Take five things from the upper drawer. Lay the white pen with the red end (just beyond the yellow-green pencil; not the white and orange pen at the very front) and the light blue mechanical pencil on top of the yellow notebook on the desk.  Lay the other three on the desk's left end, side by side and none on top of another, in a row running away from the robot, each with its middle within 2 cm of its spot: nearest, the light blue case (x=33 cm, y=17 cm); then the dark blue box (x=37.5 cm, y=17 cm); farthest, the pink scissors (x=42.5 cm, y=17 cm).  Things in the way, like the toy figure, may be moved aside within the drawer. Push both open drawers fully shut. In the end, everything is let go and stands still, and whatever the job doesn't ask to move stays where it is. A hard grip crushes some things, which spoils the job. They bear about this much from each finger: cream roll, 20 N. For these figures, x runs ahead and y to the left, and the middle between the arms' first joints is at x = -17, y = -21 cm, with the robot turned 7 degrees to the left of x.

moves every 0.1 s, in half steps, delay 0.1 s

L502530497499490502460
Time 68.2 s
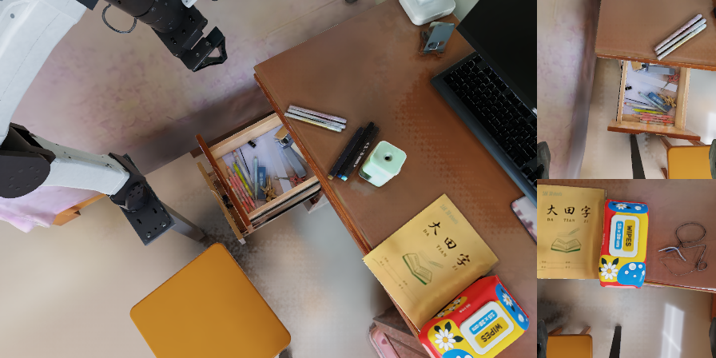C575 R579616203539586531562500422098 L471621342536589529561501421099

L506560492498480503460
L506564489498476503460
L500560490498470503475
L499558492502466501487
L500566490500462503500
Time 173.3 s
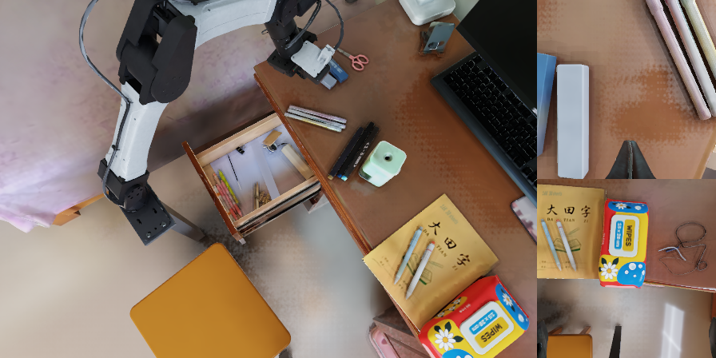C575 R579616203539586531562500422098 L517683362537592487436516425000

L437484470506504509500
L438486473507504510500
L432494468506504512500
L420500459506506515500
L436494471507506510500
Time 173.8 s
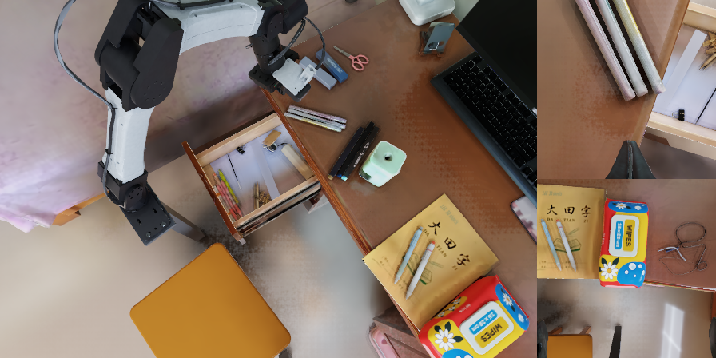C575 R579616203539586531562500422098 L504687353526595484433506426000

L438496473507506510500
L433500469507506510500
L424508462506506515500
L442500473508506509500
L443502476508506509500
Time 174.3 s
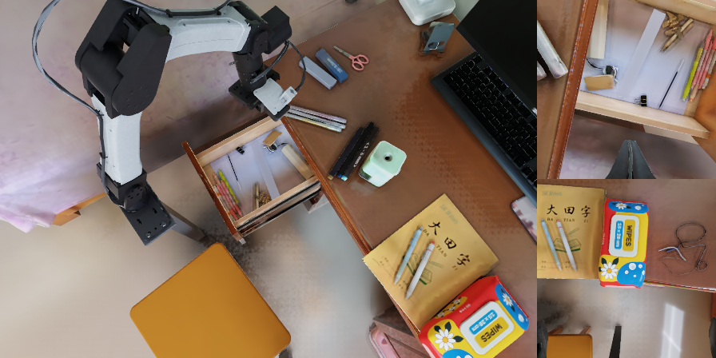C575 R579616203539586531562500422098 L491692344514597481430496429000

L439508471507508510500
L428514463507508513500
L442508473507508510500
L443508472507508510500
L440512469509510512500
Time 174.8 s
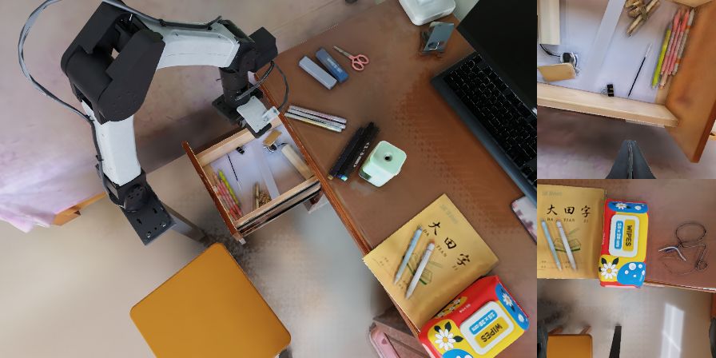C575 R579616203539586531562500422098 L480697337503598480429488431000

L430520459506510515500
L445512470507510510500
L445514470507510510500
L442516468509512512500
L432524458506514515500
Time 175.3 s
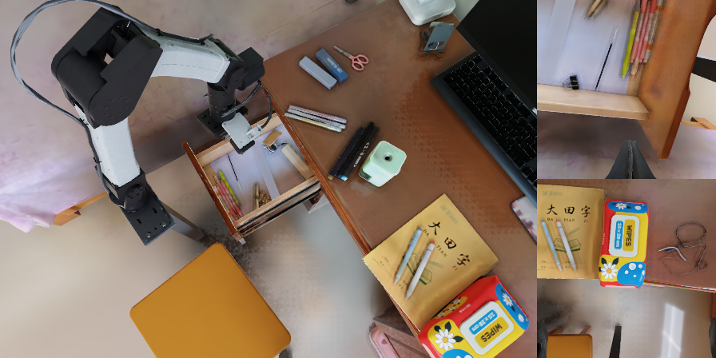C575 R579616203539586531562500422098 L468703330492597479429480433000

L446516469506512512500
L447518467506512509500
L446522466508510506500
L433528456507512508500
L447518467505510506500
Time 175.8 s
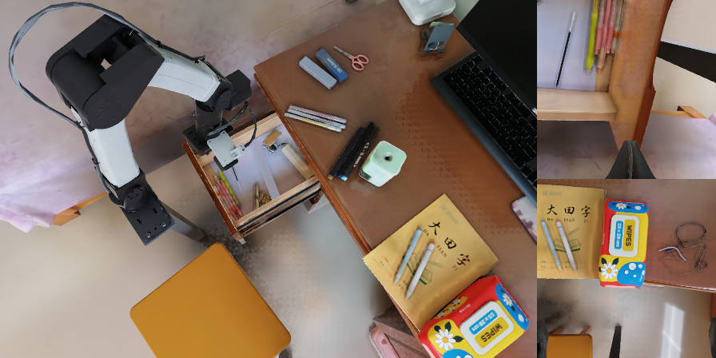C575 R579616203539586531562500422098 L456710323483596479428474436000

L449522468506510502500
L449528468507508498500
L444528462506506499500
L444532462504506501500
L443540466506504499500
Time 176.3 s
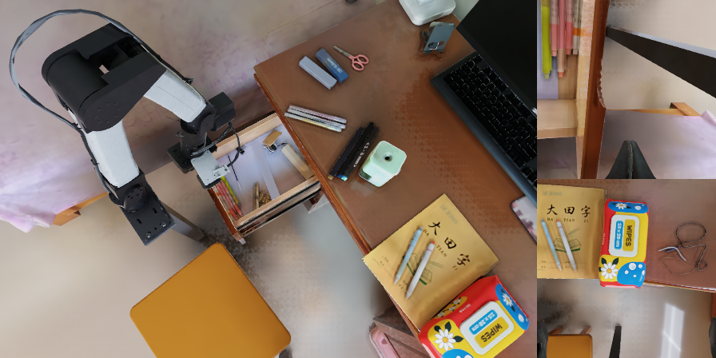C575 R579616203539586531562500422098 L446717315480596481427473438000

L454528475
L450534470499504504500
L456544472
L461556472
L469558474496504505500
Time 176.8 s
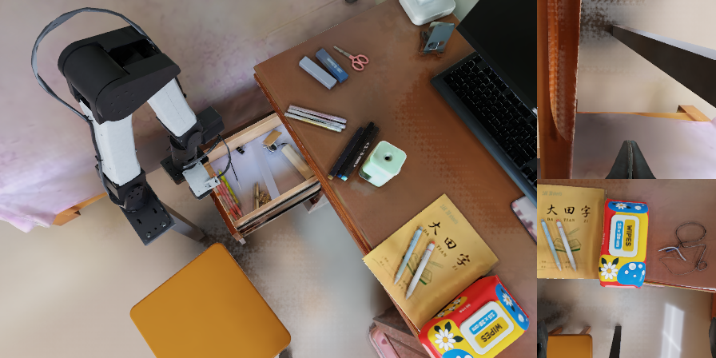C575 R579616203539586531562500422098 L441726311483597484426477437000

L499542494502502501500
L521524509504502498500
L548512529513502487500
L560508536519500479500
L563504536521500476500
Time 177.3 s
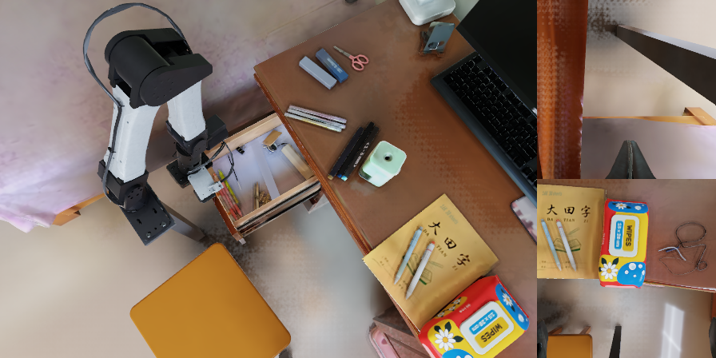C575 R579616203539586531562500422098 L443735312484598486425479438000

L582506548526500469500
L596508556530500465500
L602506558529500462500
L593504553526500467500
L596500556524500465500
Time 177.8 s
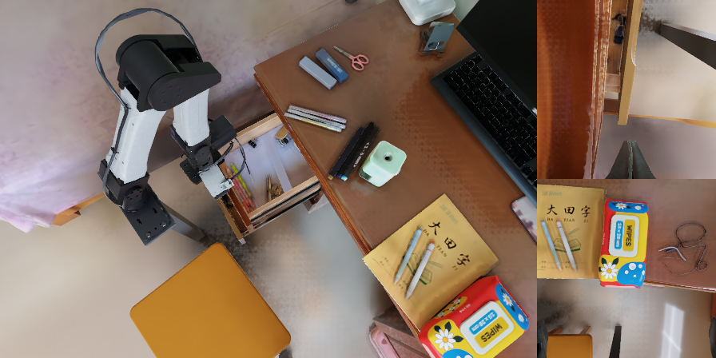C575 R579616203539586531562500422098 L455738319500600501421500439000

L602500558526500462500
L599498555525500464500
L602496558525500464500
L602496558526500462500
L594494554524498465500
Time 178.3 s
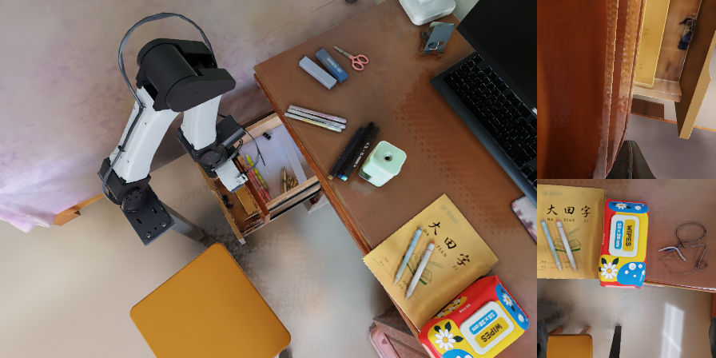C575 R579616203539586531562500422098 L469741328519597515422524442000

L596492556524498465500
L599490558525500464500
L597488557527500465500
L605484560528502463500
L611482565530502460500
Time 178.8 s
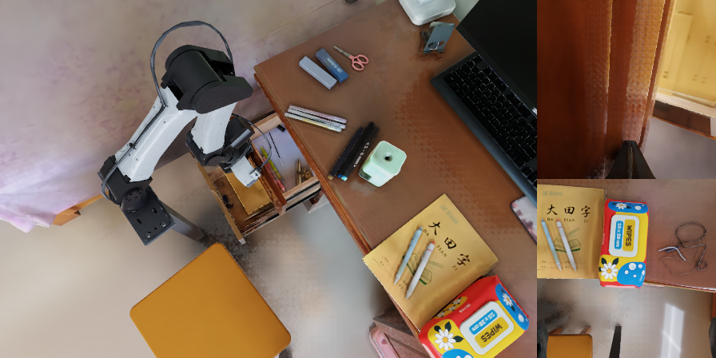C575 R579616203539586531562500422098 L482744336535590527428544447000

L605480560528502461500
L605476560528502461500
L605476560529502462500
L596476556527502465500
L599472555527502465500
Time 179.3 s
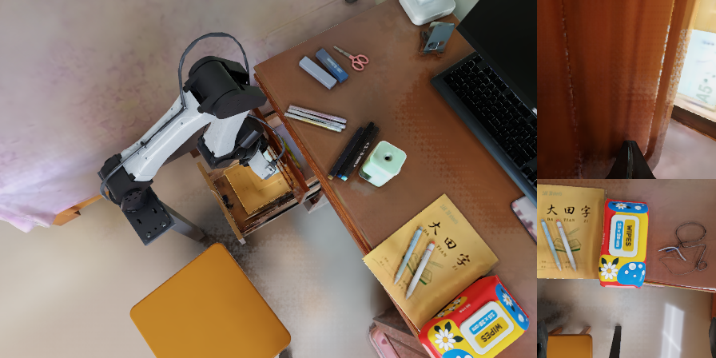C575 R579616203539586531562500422098 L498747345552576539438565456000

L597470554527502465500
L591468552526502467500
L572466540519502475500
L563464533516502479500
L557464531513502483500
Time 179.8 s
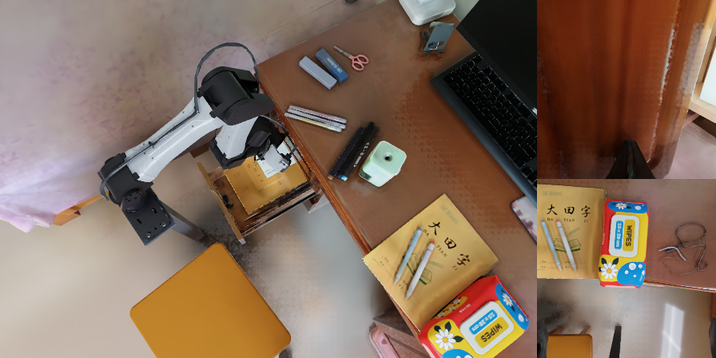C575 R579616203539586531562500422098 L510748353564562546449578464000

L557464531513502483500
L554462529515502484500
L549462525514502485500
L546462522513502487500
L547460524511502486500
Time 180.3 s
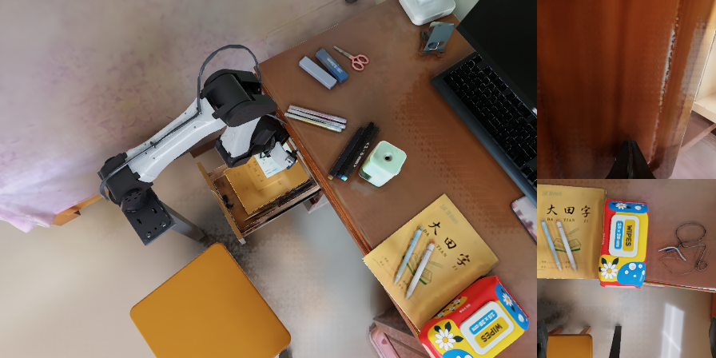C575 R579616203539586531562500422098 L515749356566559547452581466000

L553458526512502484500
L558454529513502483500
L558450529513502483500
L558444529515502481500
L558438529515502481500
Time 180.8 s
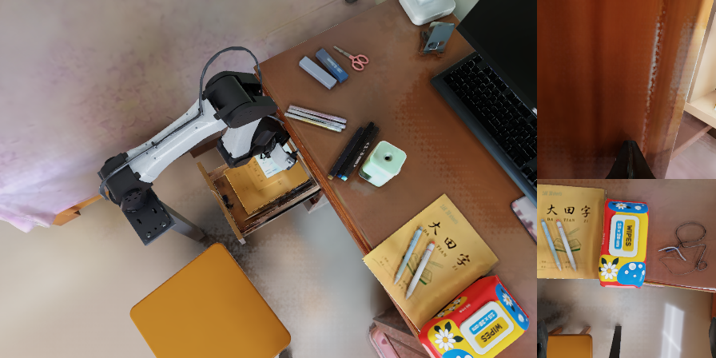C575 R579616203539586531562500422098 L515751356565560547451580466000

L558438529515502481500
L558438529515502481500
L558438529515502481500
L558436529515502481500
L558436529515502481500
L532434514515502481500
L507430498515502481500
L496432492515502481500
L471454478505502496500
L448474463497502508500
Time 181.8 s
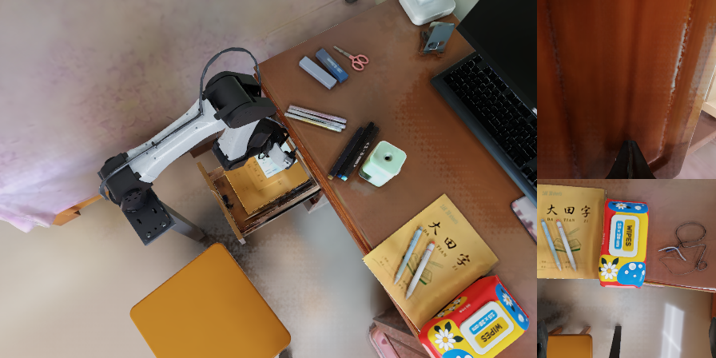C575 R579616203539586531562500422098 L513747355569553549456585469000

L447472464496500509500
L455466470493500512500
L455466473488500519500
L471464483490500513500
L466470482490498513500
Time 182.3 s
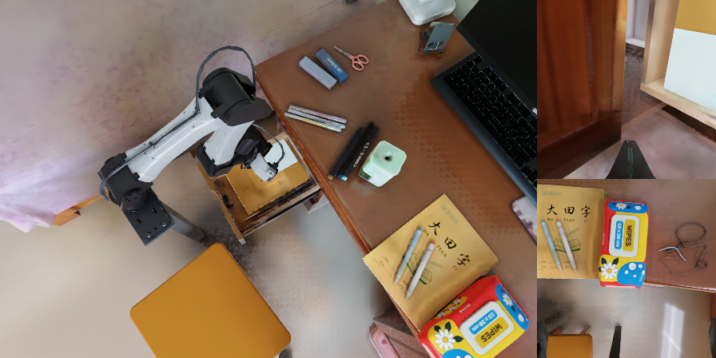C575 R579616203539586531562500422098 L499749345559569542444573461000

L454480475485498519500
L459480478487498517500
L459480481488496516500
L453486479487496517500
L459484484489496514500
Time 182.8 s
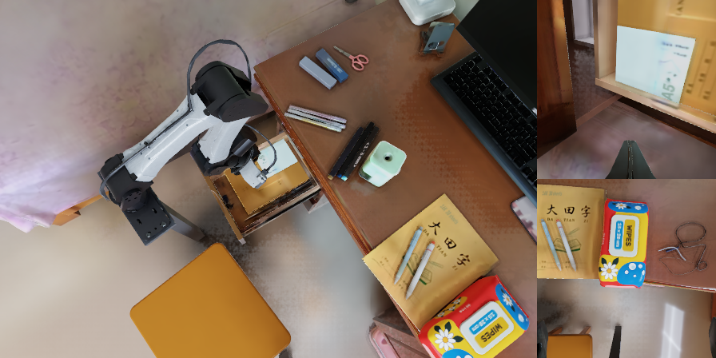C575 R579616203539586531562500422098 L488752338545583533432556453000

L455488480485496516500
L450492477483496519500
L461488482486496515500
L457490480486496515500
L451496475484496518500
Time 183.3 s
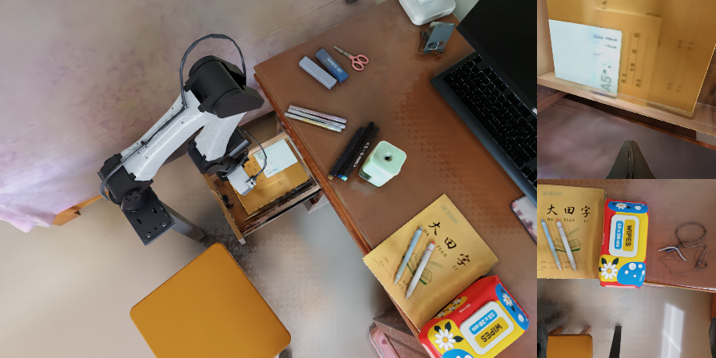C575 R579616203539586531562500422098 L475756331528594521425535445000

L459494478486496515500
L457496477485496516500
L449502471481496521500
L459502478484498518500
L459506478484498518500
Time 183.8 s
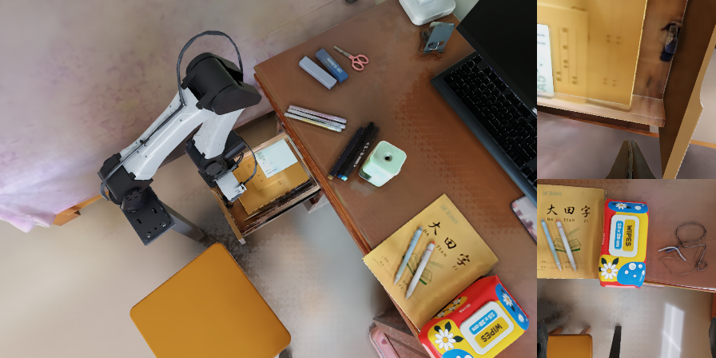C575 R579616203539586531562500422098 L463760323509599508422512439000

L449516474481498521500
L452514474484498518500
L444518467479500521500
L441522465475500526500
L436532461475500526500
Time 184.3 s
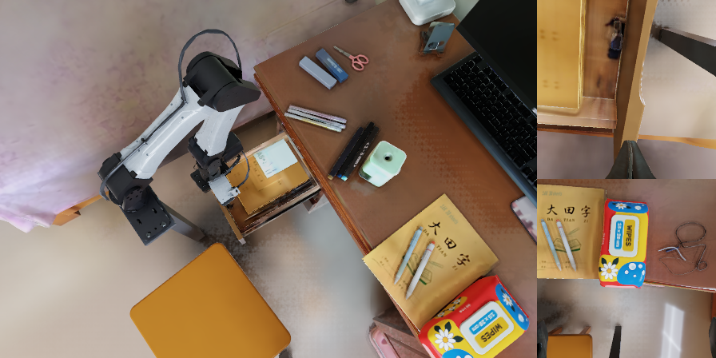C575 R579616203539586531562500422098 L453764318492600494423490437000

L438538463480500520500
L455522473487502513500
L458524476492502507500
L463532482
L462546481
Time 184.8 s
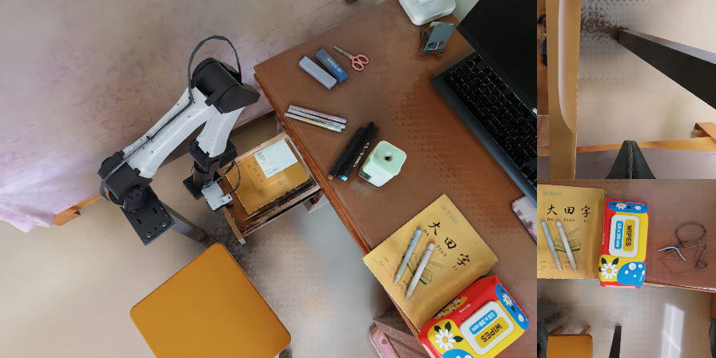C575 R579616203539586531562500422098 L443773312481597483426475437000

L468552483
L494546501503504500500
L517540518
L540522533512502491500
L550508536517502485500
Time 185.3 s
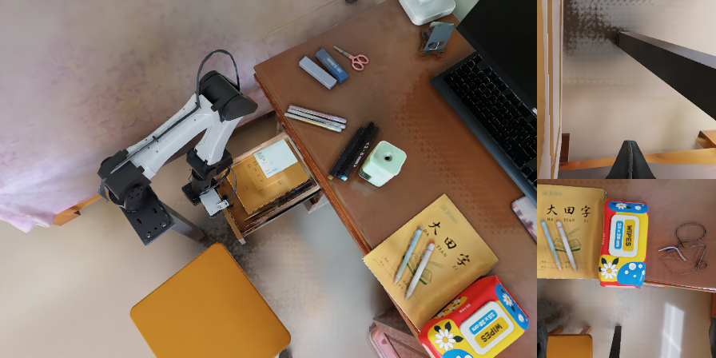C575 R579616203539586531562500422098 L441784311483597483426476437000

L551498532516502482500
L559496535517502481500
L581498549522502474500
L602498561526502469500
L602498561524500468500
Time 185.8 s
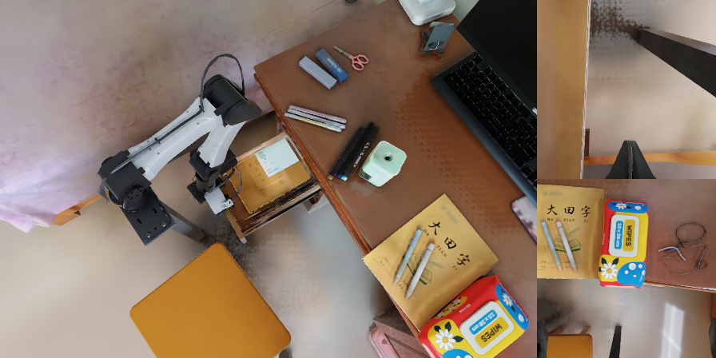C575 R579616203539586531562500422098 L446786314488599491423485438000

L612496568524498465500
L621496575526498462500
L629494581529500459500
L638494586530500457500
L638492586530500457500
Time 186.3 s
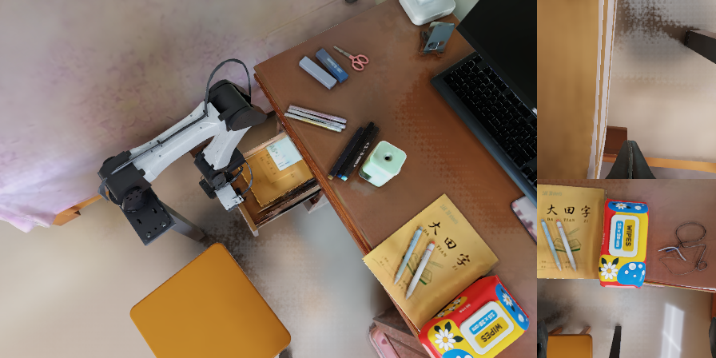C575 R579616203539586531562500422098 L459788321503600503421504439000

L635490583530500457500
L629488578529500459500
L623488574526500462500
L619486568525500464500
L617484567528500463500
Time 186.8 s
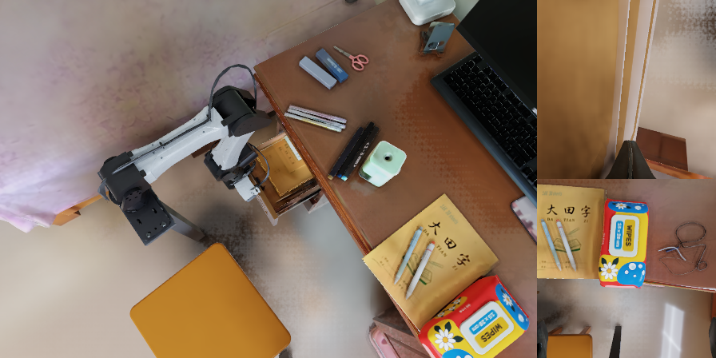C575 R579616203539586531562500422098 L478790333524595518423530443000

L619482568528500463500
L623478574529500462500
L629472578529500459500
L635466580530500457500
L636462582531502456500
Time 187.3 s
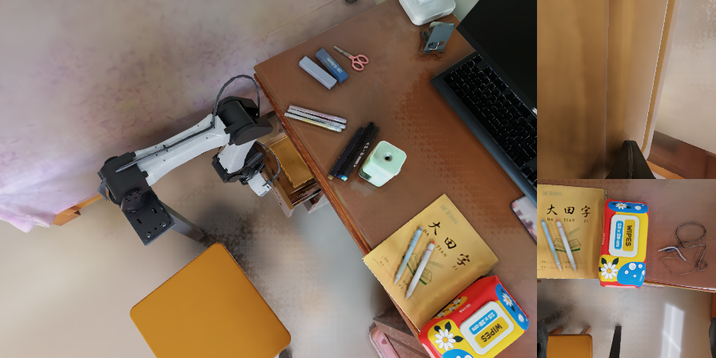C575 R579616203539586531562500422098 L492794341539587529429549449000

L636458582530502457500
L632454578530502460500
L622452571528502463500
L607452561524502468500
L593452553519502475500
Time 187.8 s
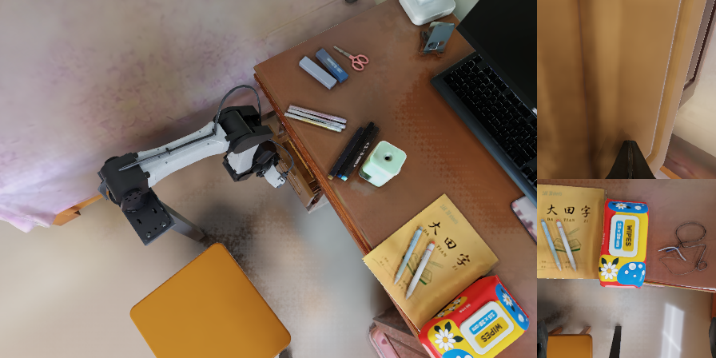C575 R579616203539586531562500422098 L508795352555574540440568457000

L583452546516502479500
L577454544515502481500
L572454540513502483500
L568454537513502483500
L568452537513502483500
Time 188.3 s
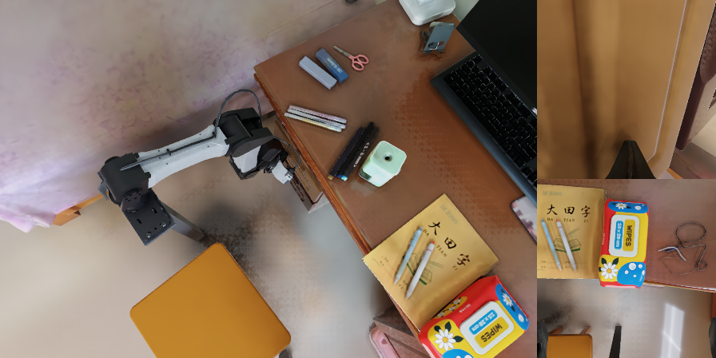C575 R579616203539586531562500422098 L515796356559569542443572460000

L572448540513502483500
L576444543515502481500
L582438545516502479500
L582434545516502479500
L580428544516502479500
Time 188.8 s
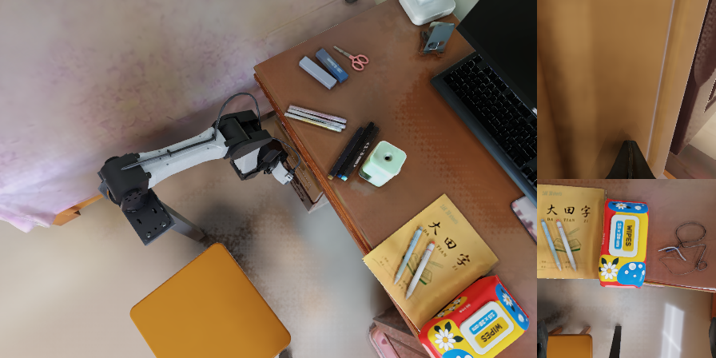C575 R579616203539586531562500422098 L515799356558570542443572460000

L582426545516502479500
L580426544516502479500
L580426544516502479500
L580426544516502479500
L580426544516502479500
L580426544516502479500
L555424530516502479500
L529422515516502479500
L510426503515502481500
L489438489509502492540
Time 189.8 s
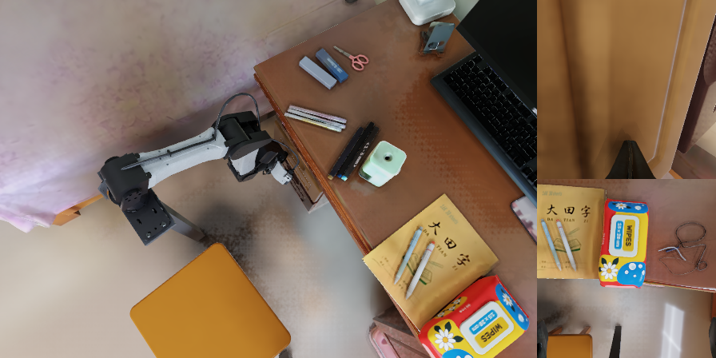C575 R579616203539586531562500422098 L514795355562565544447576463000

L470446480503502500540
L459450474500502503540
L484452491501502498540
L492448494498502503540
L496442499495502506529
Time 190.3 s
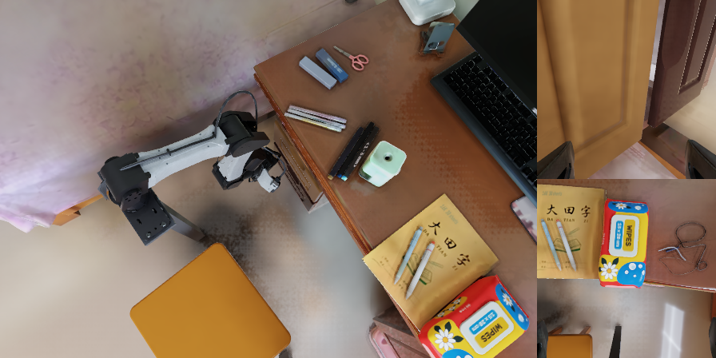C575 R579616203539586531562500422098 L502793347559569542444573461077

L499438502494502508514
L502444507497502508505
L502450507497502508500
L501456508497500508500
L504456511496500505500
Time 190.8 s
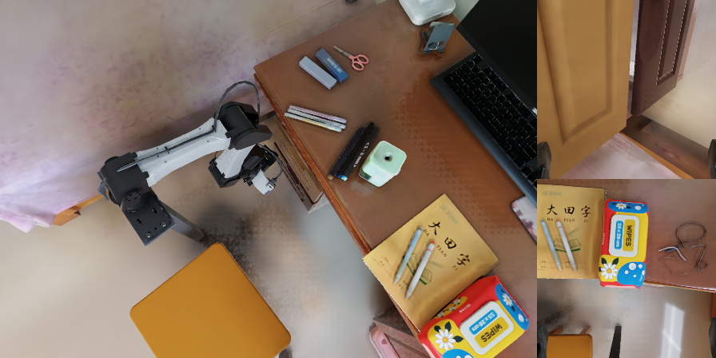C575 R579616203539586531562500422098 L497788343552577537437564457098

L507456513498500503500
L507458513498500503500
L507458513498500503500
L509458512499500502500
L512460514500500500500
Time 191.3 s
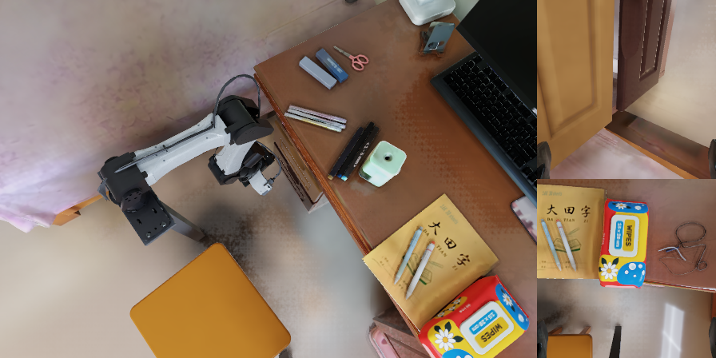C575 R579616203539586531562500422098 L494787341546582533432557453098

L515462517
L518464519
L520466520504502495500
L520466520504502495500
L520466520504500495500
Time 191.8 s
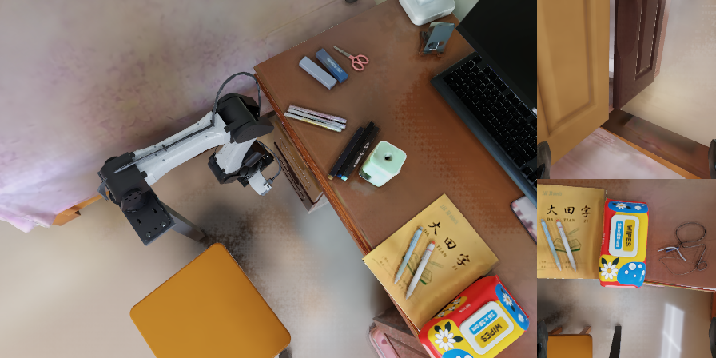C575 R579616203539586531562500422098 L493786341545584531431555452098

L519472517504500495500
L513482510
L503494502
hold
hold
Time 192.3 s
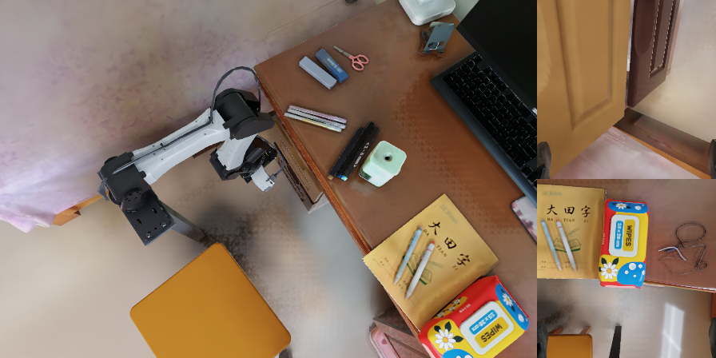C575 R579616203539586531562500422098 L496782343547582533432557454098

hold
hold
hold
hold
hold
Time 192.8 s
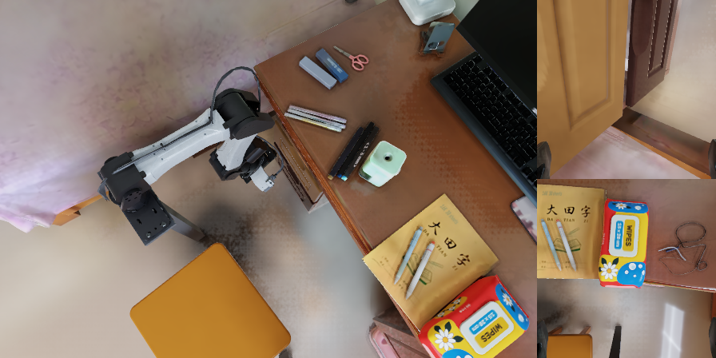C575 R579616203539586531562500422098 L495782343547582533432557453098

hold
hold
hold
hold
hold
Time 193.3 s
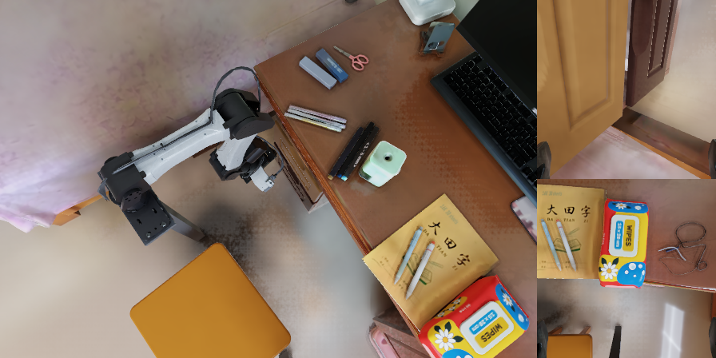C575 R579616203539586531562500422098 L495782343547582533432557453098

hold
hold
hold
hold
hold
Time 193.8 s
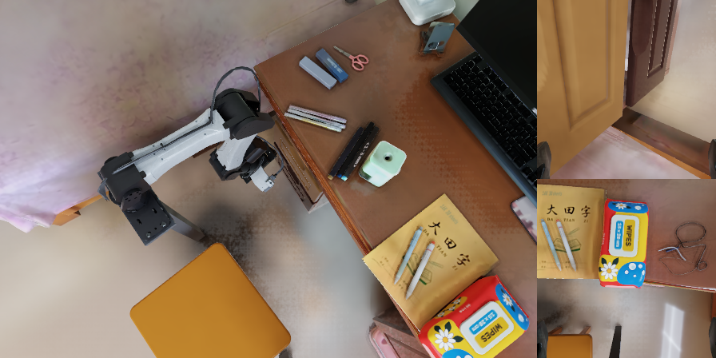C575 R579616203539586531562500422098 L495782343547582533432557453098

done
